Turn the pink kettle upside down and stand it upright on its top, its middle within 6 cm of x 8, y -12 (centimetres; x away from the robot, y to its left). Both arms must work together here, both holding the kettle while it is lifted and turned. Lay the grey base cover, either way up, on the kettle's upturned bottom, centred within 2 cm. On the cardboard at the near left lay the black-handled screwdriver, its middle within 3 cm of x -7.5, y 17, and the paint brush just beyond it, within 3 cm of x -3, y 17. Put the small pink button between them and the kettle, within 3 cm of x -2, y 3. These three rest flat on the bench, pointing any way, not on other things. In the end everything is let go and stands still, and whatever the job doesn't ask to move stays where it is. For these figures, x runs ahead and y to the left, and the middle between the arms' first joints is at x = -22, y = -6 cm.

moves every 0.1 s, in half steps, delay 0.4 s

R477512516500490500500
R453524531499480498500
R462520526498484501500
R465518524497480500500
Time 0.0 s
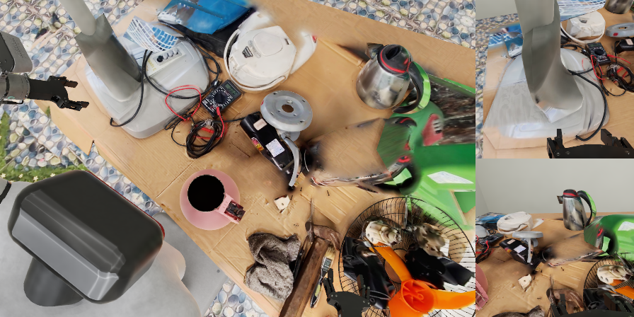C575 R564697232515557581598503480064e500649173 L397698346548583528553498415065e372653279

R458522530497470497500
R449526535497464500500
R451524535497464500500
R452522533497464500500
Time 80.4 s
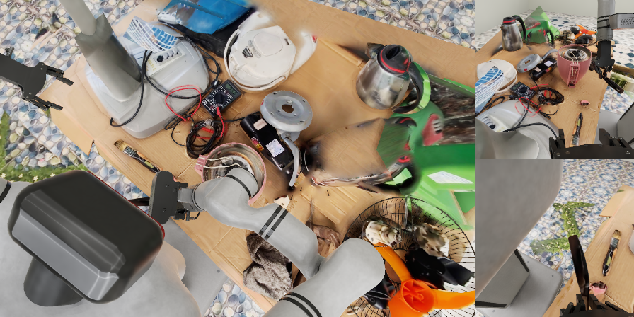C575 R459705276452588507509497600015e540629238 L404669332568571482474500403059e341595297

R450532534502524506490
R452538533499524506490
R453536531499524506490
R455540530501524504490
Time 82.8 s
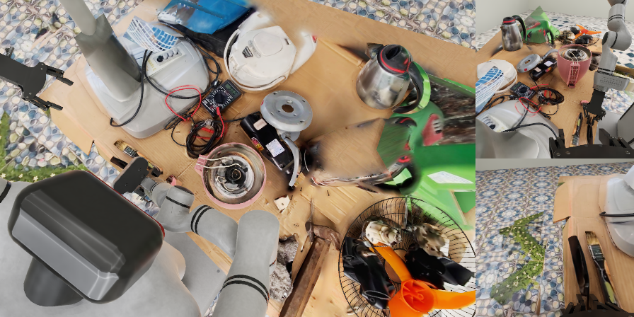C575 R431737297453582534559501580015e511644247 L404669332568571482474500403059e341595297

R501500502500500497514
R501500502500500497510
R500500500502498499507e502502496
Re502506493
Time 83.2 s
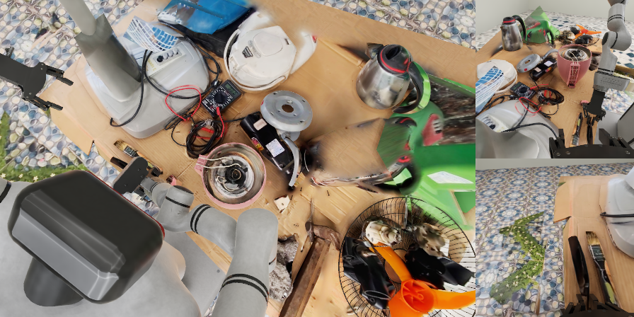C575 R431737297453582534559500581015e510643248 L404669332568571482474500403059e341595297

hold
hold
hold
hold
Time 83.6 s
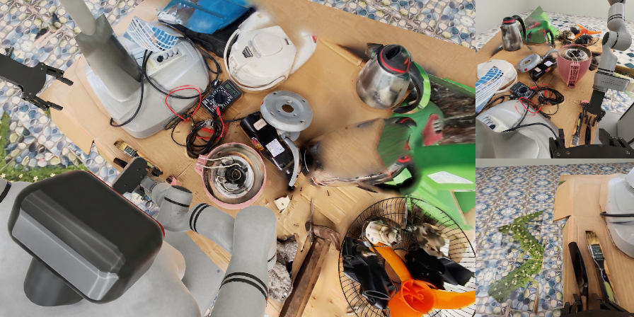C575 R432737298454582534559499581024e510642249 L404669332568571482474500403059e341595297

hold
hold
R501462502500500500526
R501426502500500500526
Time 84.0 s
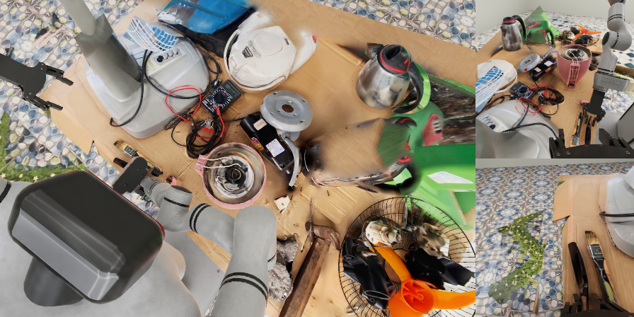C575 R432737298454582534559500581024e510642249 L404669332568571482474500403059e341595297

R533418527504502492516
R567428546505504481500e535466517
R571448550505506481500e524468516
R562468542503506485500
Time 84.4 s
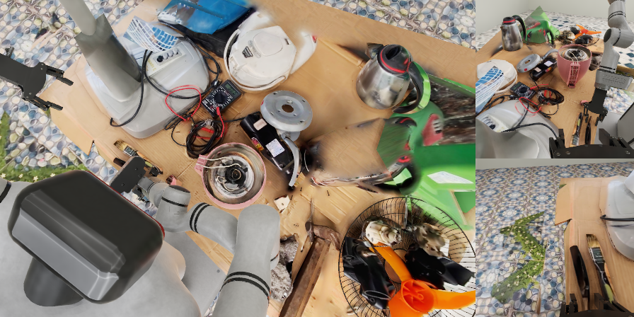C575 R431731297453582533559501581040e512640250 L404669332568571482474500403059e341595297

R559472542502504483500
R536482527501502489500
R539486528502502490500
R552484537501502486500
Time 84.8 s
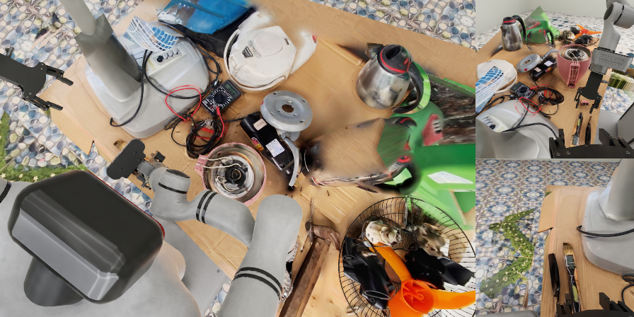C575 R441718305463585537561492579049e518634254 L404669332568571482474500403059e341595297

R564480548502504483500
R537486529502502490500
R540490529502502490500
R554490536501502486500
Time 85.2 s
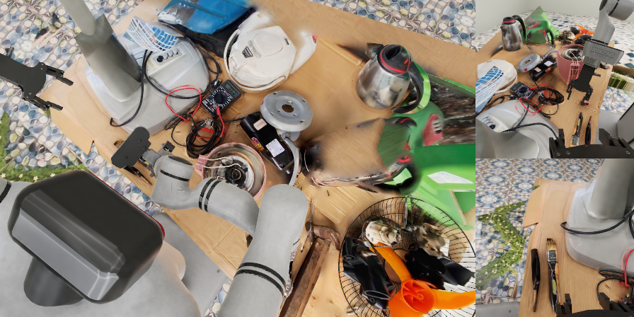C575 R449714311471588538560486578049e519628257 L404669332568571482474500403059e341595297

R566488544500504484500
R539492528499502490500
R540494526499502490500
R553496532500500487500
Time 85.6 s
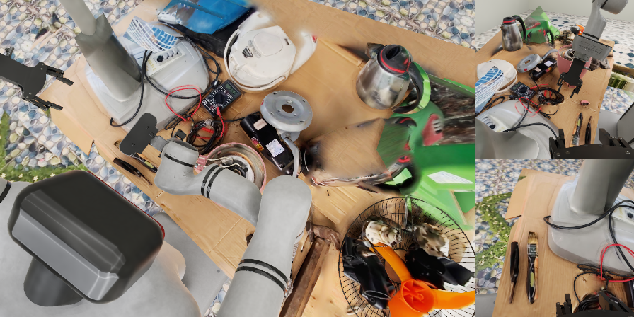C575 R459712318479589540559479578049e519623260 L404669332568571482474500403059e341595297

R567494540501502486500
R542494525501502492500
R542496522499502490500
R556498526500500487500
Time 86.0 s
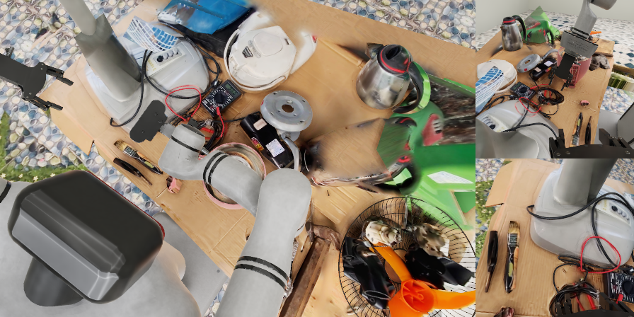C575 R468710325487591540558474578049e519619262 L404669332568571482474500403059e341595297

R570498530498500486500
R544498518498500491500
R544498512501502492500
R560498512500500487500
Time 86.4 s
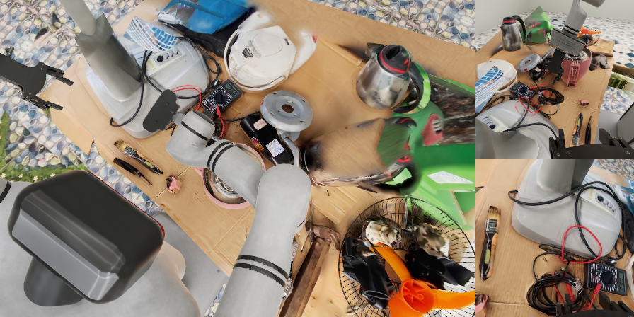C575 R479710331495591540555469578049e519616263 L404669332568571482474500403059e341595297

R579500517500500484500
R549500509498502491500
R547500503499502493500
R561500498500498487500
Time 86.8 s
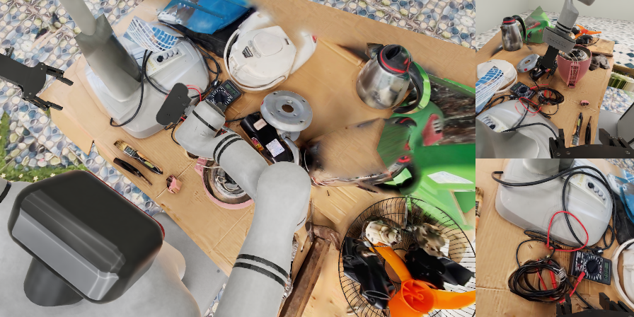C575 R489709334502592540552465578049e519615264 L404669332568571482474500403059e341595297

R580502499500498484500
R550500497498500491500
R550500492499500493500
R562502487500500487500
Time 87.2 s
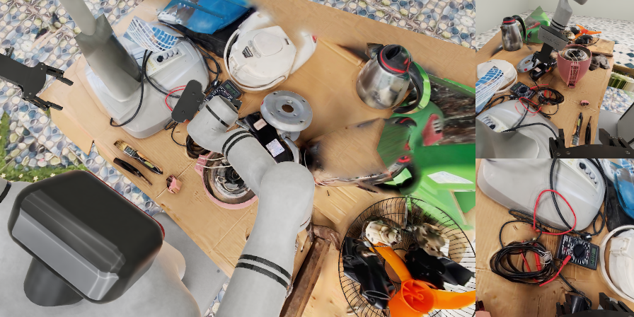C575 R501709336509591540548461579049e520614263 L404669332568571482474500403059e341595297

R575502487498500486500
R549500490499500493500
R540506492501500494500
R536510493501500494500
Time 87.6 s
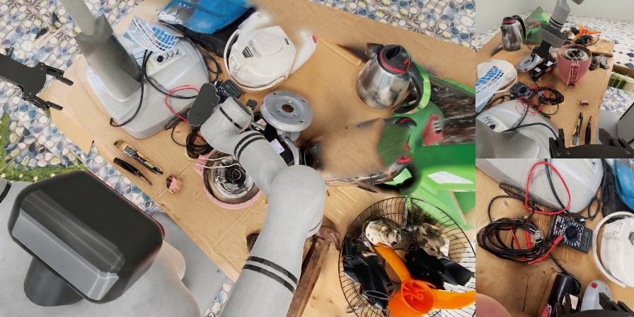C575 R512709335516590540543457579049e524613262 L404669332568571482474500403059e341595297

R535510492499500493500e510518487
R530508496e508518488
R523510494499502496500
R519506495
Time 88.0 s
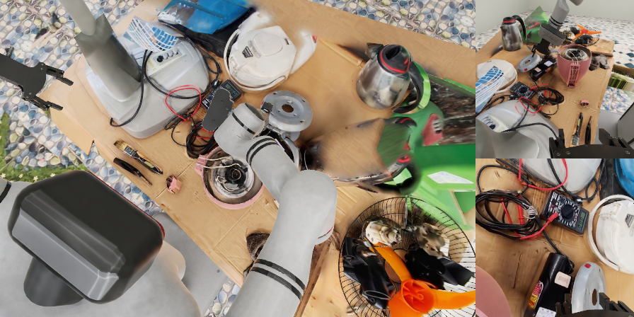C575 R522710334522589540540455580049e527613260 L404669332568571482474500403059e341595297

R513506494
R515504496
R513504497500500497500
R515504496
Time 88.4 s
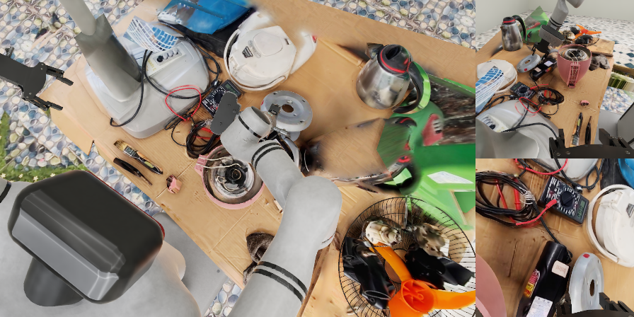C575 R527711333525588540538453580049e529615258 L404669332568571482474500403059e341595297

R513504497
R510504497
R507502496
R506502498
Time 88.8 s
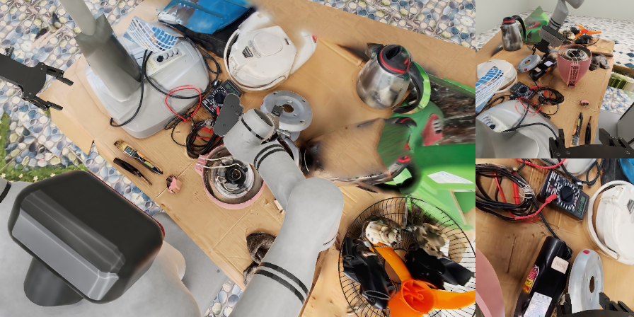C575 R530712333526588540537453580049e529616258 L404669332568571482474500403059e341595297

hold
hold
hold
hold
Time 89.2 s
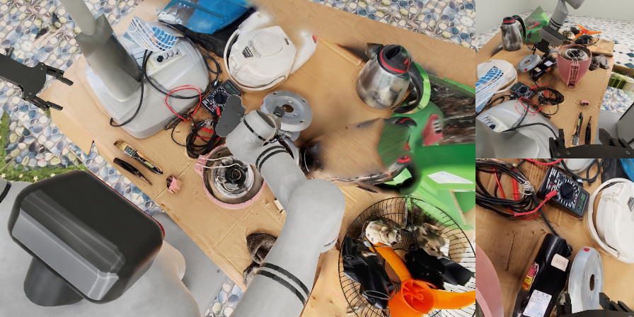C575 R531712333526588540537453580049e530616257 L404669332568571482474500403059e341595297

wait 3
R505516506500504497500
R509528508500506497500
R502530509502504499500
R499518506
R500516503
R502516506
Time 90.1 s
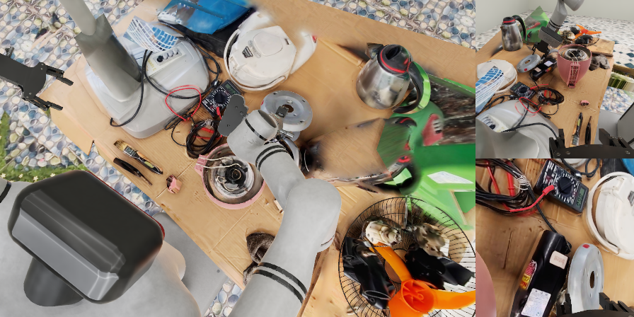C575 R533714333528588539539452579049e528617258 L404669332568571482474500403059e341595297

R501516504
R498512504
R498510504
R498510504
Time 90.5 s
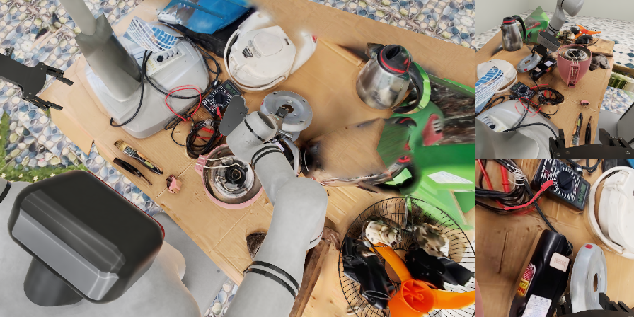C575 R534718334529587540540451578049e525620258 L404669332568571482474500403059e341595297

R498510504
R498510504
R498508504
R497504503
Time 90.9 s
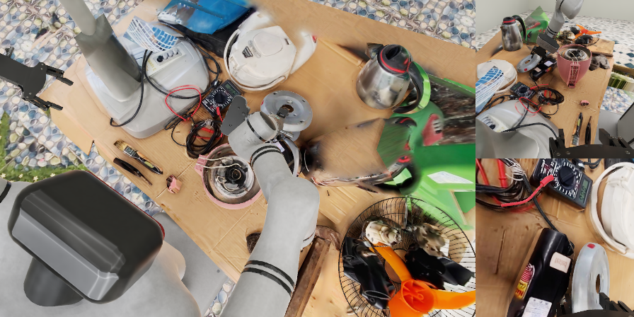C575 R535720335529587539540451578049e523622259 L404669332568571482474500403059e341595297

hold
hold
hold
hold
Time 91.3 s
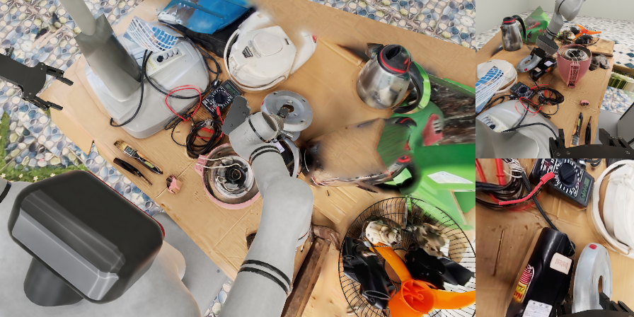C575 R535722336529587539540451578049e521623259 L404669332568571482474500403059e341595297

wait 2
R500500500500500500460
R500500500500500500460
R500500500500500500464
R500500500500500500464
R499500498500502500464
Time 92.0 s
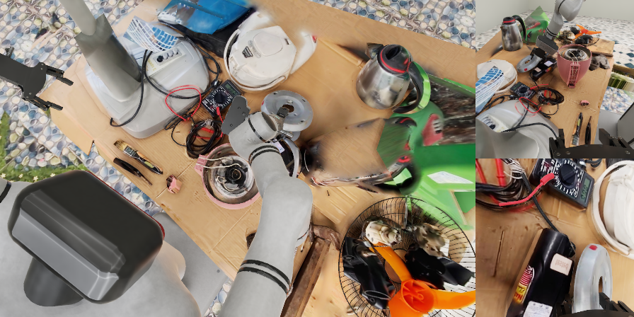C575 R535722336529587539540452578043e521623259 L404669332568571482474500403059e341595297

hold
hold
hold
hold
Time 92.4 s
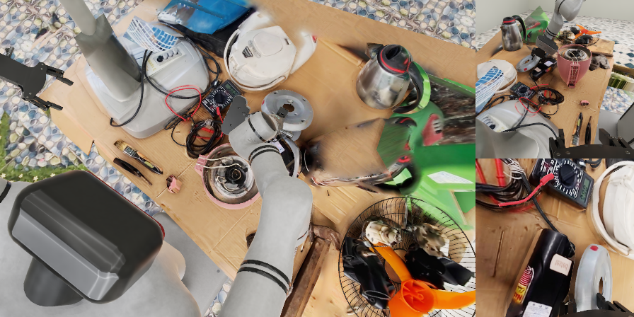C575 R535722336529587540540451578037e521623259 L404669332568571482474500403059e341595297

R500480500
R500462500
R510434499507496499490
R515416496512494498490
R531434474520490496490
R533456462530486496490e598504405
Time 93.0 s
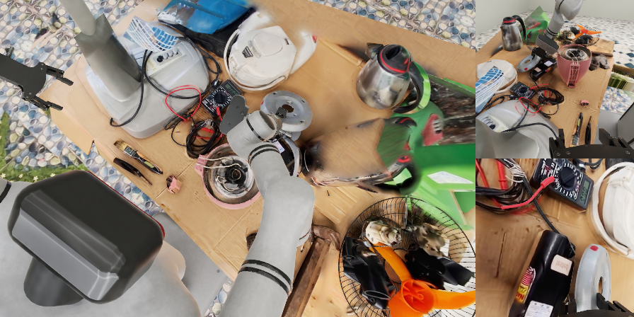C575 R534720335529587539540452578036e523622259 L404669332568571482474500403059e341595297

R527470441531480497490e592530379
R520468436533482499490
R515482459519490497490
R506476454517488496473
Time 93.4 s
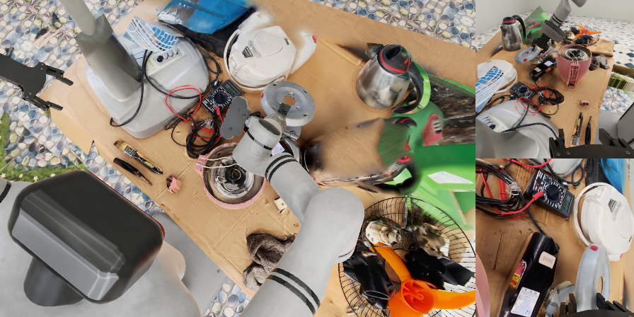C575 R534707333526582551535443574036e537615251 L404669332568571482474500403059e341595297

R488454442527480498493
R485450419529478497500e422654250
R500500500500500500500
R500500500500500500500
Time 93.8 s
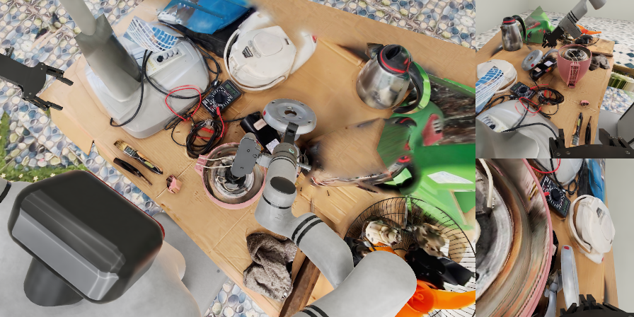C575 R536701323520570568526429565003e548621229 L404669332568571482474500403059e341595297

R487470506510490497500
R504500483
R503500497
Re512484508
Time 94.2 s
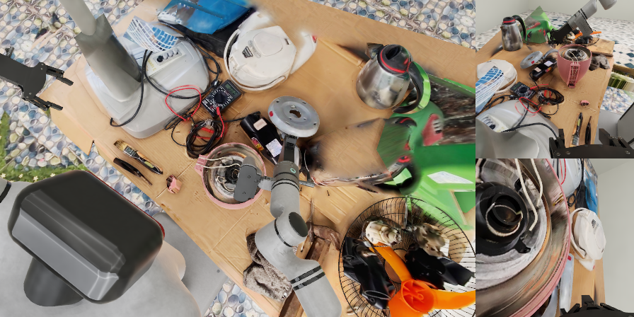C575 R533696318514563576517423561000e545636207 L404669332568571482474500403059e341595297

Re512484508
R504496502
hold
hold
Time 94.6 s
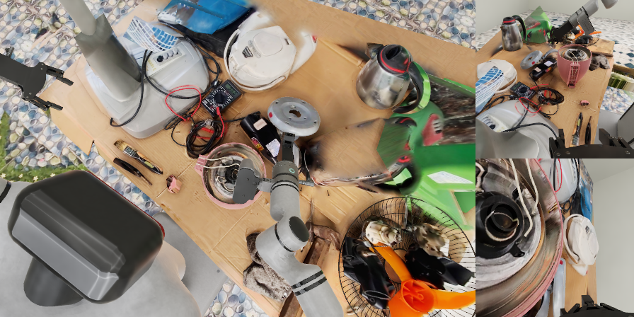C575 R533694317513561578516421560000e545635206 L404669332568571482474500403059e341595297

hold
hold
hold
hold
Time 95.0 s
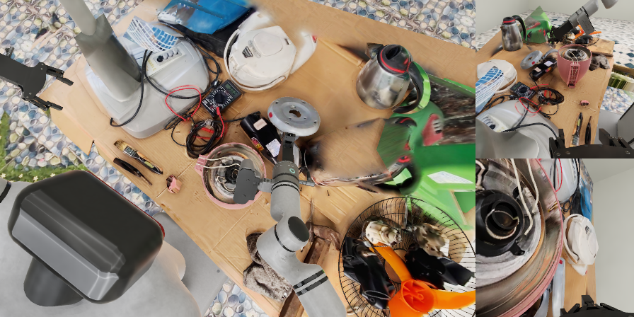C575 R533694317513561578515421559000e546634206 L404669332568571482474500403059e341595297

hold
R500504513493510498540
R501506523485522497540
R493508529482526500536
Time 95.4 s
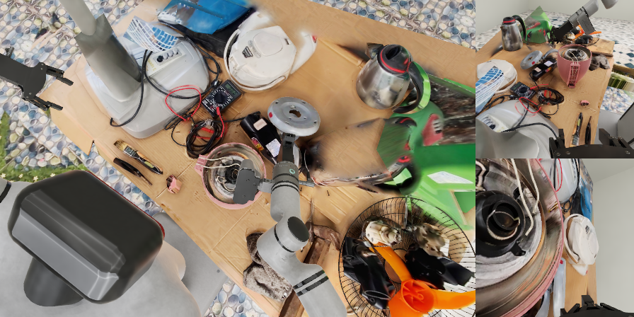C575 R533694317513561578515421559000e546634207 L404669332568571482474500403059e341595297

R495514528482528500516e461518597
R495520528480528498505e454508601
R490524529479528500500
R483528527480526498500
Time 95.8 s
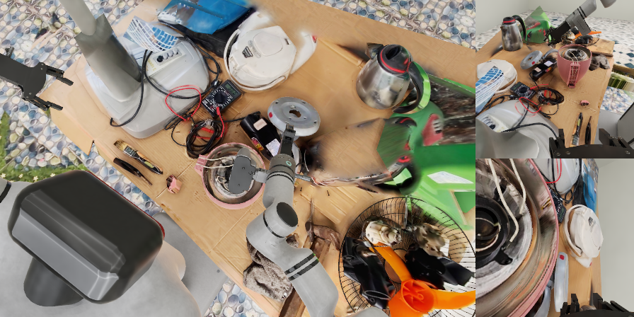C575 R534695319522566571520425563035e544635216 L404669332568571482474500403059e341595297

R480530522483522498500
R480522514487514500500e464472566
R485518510492510499500e478466552
R496516508493508498500
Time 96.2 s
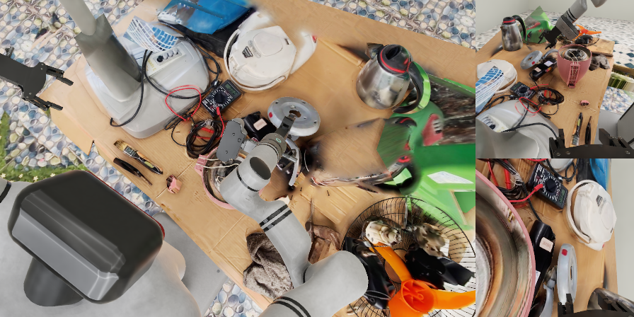C575 R535700325537575555533434568045e535636236 L404669332568571482474500403059e341595297

R494516508494508499500
R491516505496506501500
R491512505496504501500e485480526
R493512504496504501500e488478526
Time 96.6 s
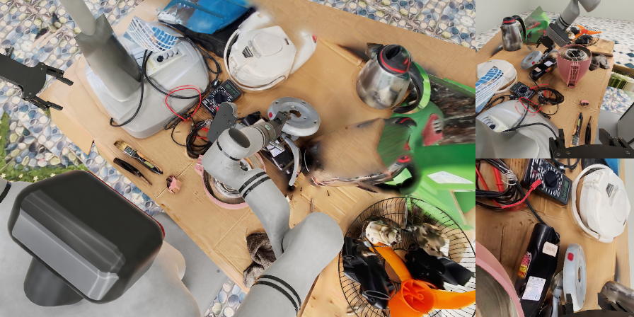C575 R533705327543579544540440569045e527632249 L404669332568571482474500403059e341595297

R497506505497504500500
R497510503497504500500
R493512504496504501500
R494508502
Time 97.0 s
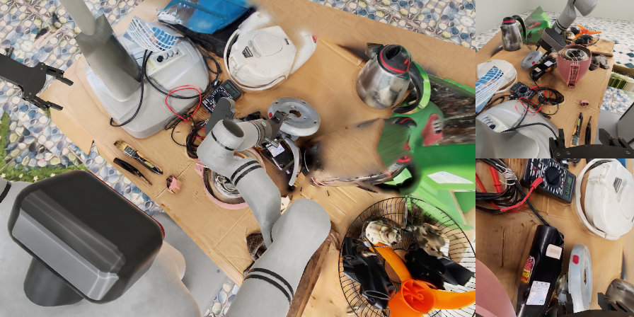C575 R532708328545580539543442569045e523631253 L404669332568571482474500403059e341595297

R493502501
R496502498e501492504
R496502498
hold
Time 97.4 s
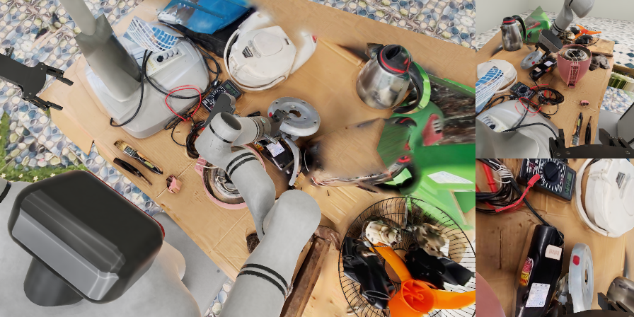C575 R533709329547581536545443569045e520629256 L404669332568571482474500403059e341595297

hold
hold
hold
hold
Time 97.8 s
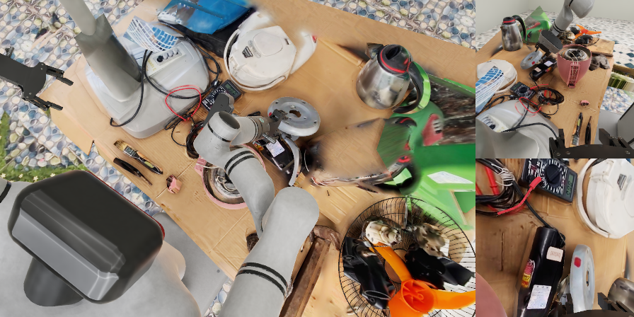C575 R532709329547581536545444569045e520628257 L404669332568571482474500403059e341595297

hold
hold
hold
R508512504502498499500
R514524507502494499500
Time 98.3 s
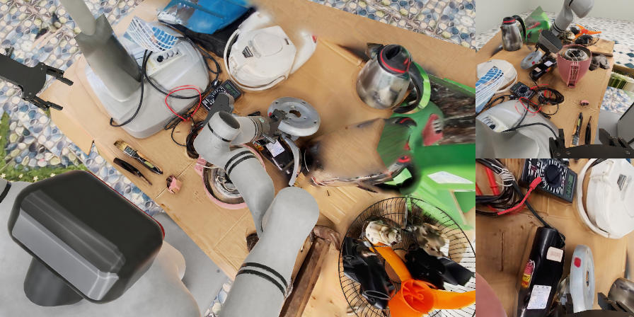C575 R532709329546581535545444569045e520628257 L404669332568571482474500403059e341595297

R515530506
R512524508
R508520509
R502510506501498502500
R499506506e503492503
R505508503e499490506
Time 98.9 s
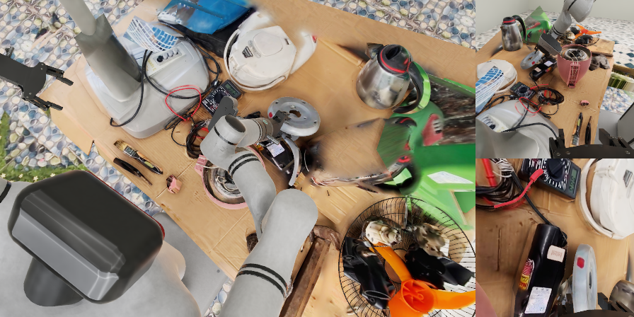C575 R535714330546581537544443570045e520629256 L404669332568571482474500403059e341595297

R506506508
R505506506
R502508506
R502508506
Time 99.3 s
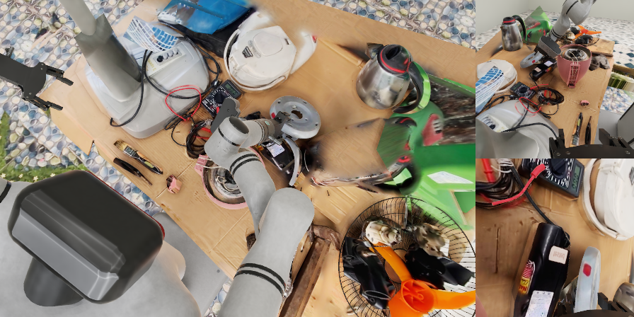C575 R535717331545581537544443570045e519630256 L404669332568571482474500403059e341595297

R501506504
hold
hold
hold
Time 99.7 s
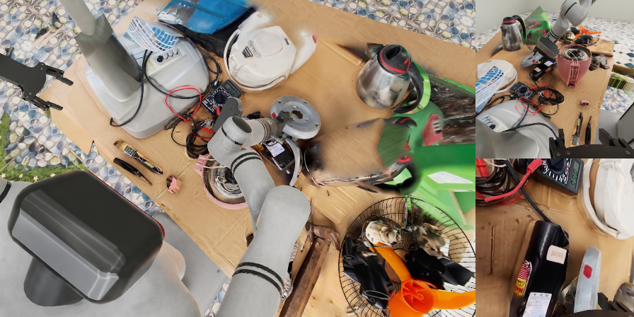C575 R537718332546581538544443570045e518629257 L404669332568571482474500403059e341595297

hold
R500502503507512505495
R504506505515524511495
R501504504509516508500
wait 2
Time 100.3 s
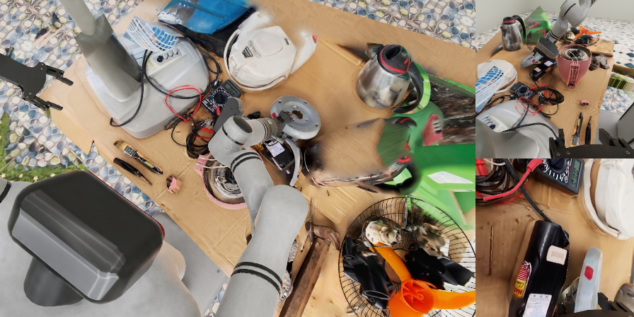C575 R537719332546581537545443568044e517630257 L404669332568571482474500403059e341595297

hold
hold
R500500500500500500460
R500500500500500500460
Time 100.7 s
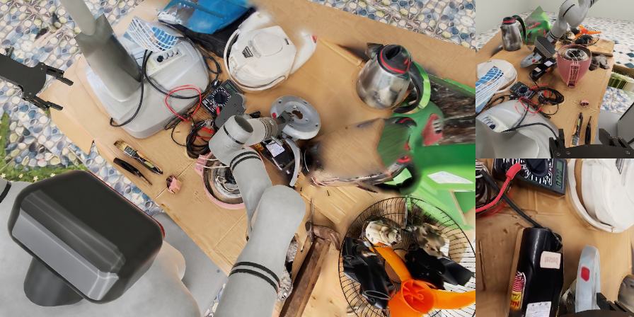C575 R537719333545581537554442561040e516630257 L404669332568571482474500403059e341595297

R500500500500500500471
R500500500500500500471
R500500500500500500471
hold
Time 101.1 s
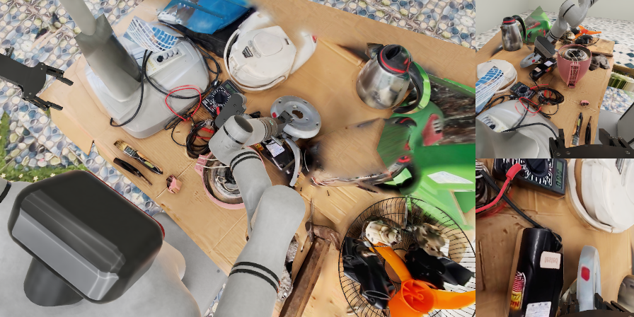C575 R537719333546581537554442561030e516630257 L404669332568571482474500403059e341595297

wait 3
R500494500
R500486500
R502478499
R503474497
R504470499
R504466499500500500474
R504458499500500500474
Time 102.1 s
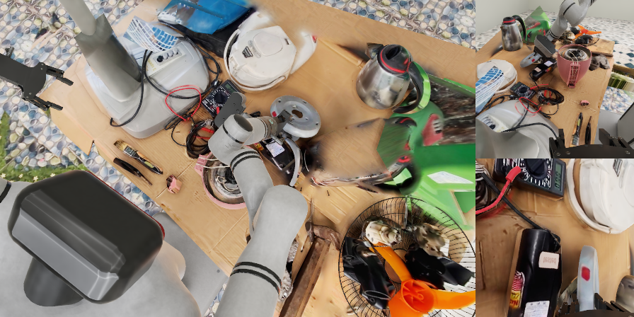C575 R537717333545581538553442561029e517629257 L404669332568571482474500403059e341595297

R506452501500500500476
R506470501500500497477e514476507
R504488502500502497479e502486506
R501496502500500500480
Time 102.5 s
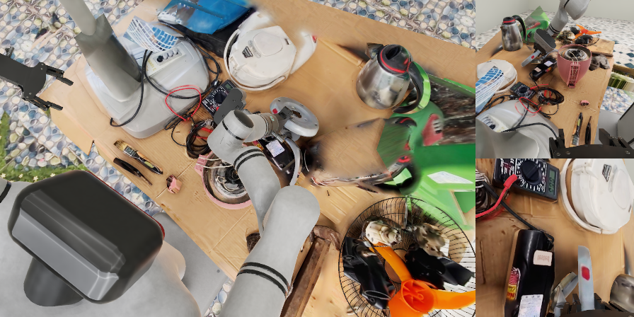C575 R537711333545581538554442561024e521627257 L404669332568571482474500403059e341595297

R503496503500500500480
R504498502
R504498502
hold
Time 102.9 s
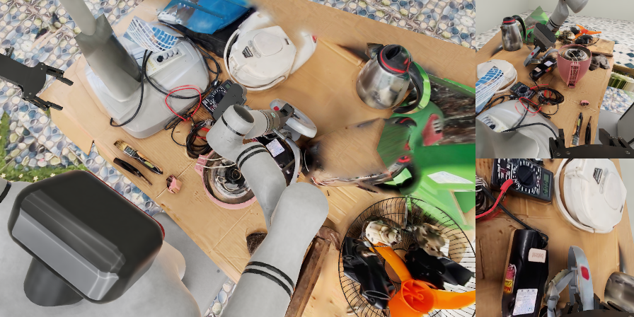C575 R537707333545581537554442561021e523624258 L404669332568571482474500403059e341595297

hold
R501484504505500496490
R502470506505500493490
R508450504507492489490
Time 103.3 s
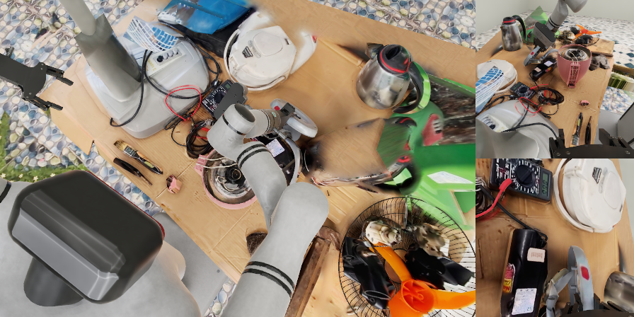C575 R537706333545581537554442561021e523623258 L404669332568571482474500403059e341595297

R508430504509484489490
R517440496513480494490
R528454493517480496490
R527472488520478499490
R519478489521474500490
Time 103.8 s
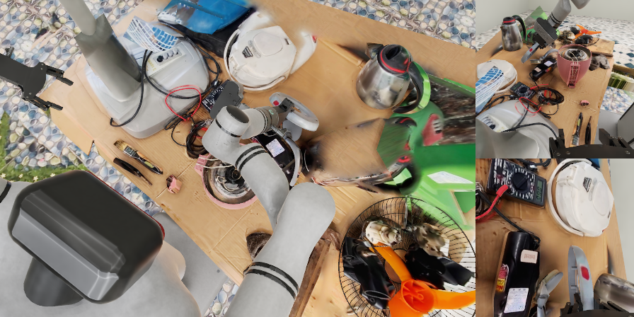C575 R536699334547577543548437561021e527621256 L404669332568571482474500403059e341595297

R514480483520474499490
R507476481520474499490
R496476477520472499490
R494476474520472499490
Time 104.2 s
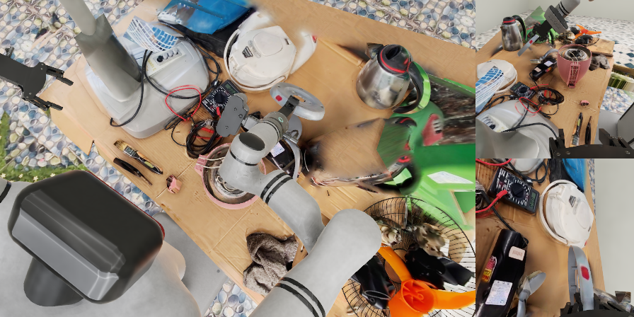C575 R538690334538569561536428559021e540619246 L404669332568571482474500403059e341595297

R487478469517472499490
R484486462518474503490
R470494458516474507490
R470490458515474506490
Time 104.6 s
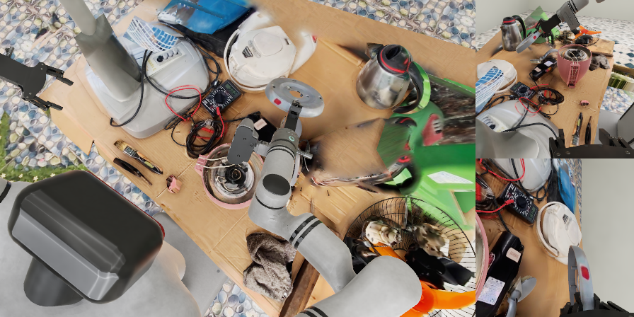C575 R536684331523558578523419554021e549621228 L404669332568571482474500403059e341595297

R470486458517472502490
R470490452518470500490e490492425
R471494446518470500490
R471496441517472504490
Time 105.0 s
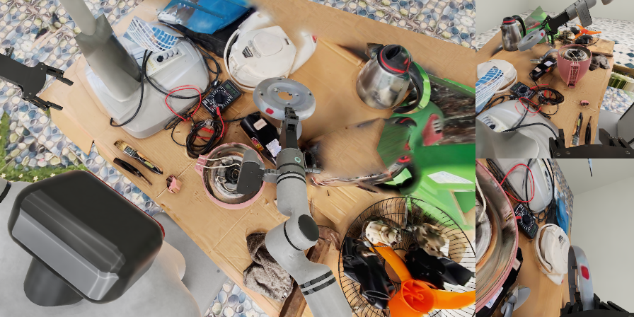C575 R531679325505547588512412546021e547633204 L404669332568571482474500403059e341595297

R469502435515472503490
R472506432516474500490
R484506456510484499490
R484508456510484502490e512480498
